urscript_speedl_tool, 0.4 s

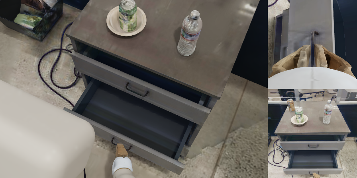R -67 1323 398, -14 42 90, 22 -87 44, 6. Camera 917, 0 89 46, 100 0 0

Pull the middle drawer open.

speedl(in_tool([0.037, -0.041, -0.062, 0.00, 0.00, 0.00]), a=5)
rq_move(255)
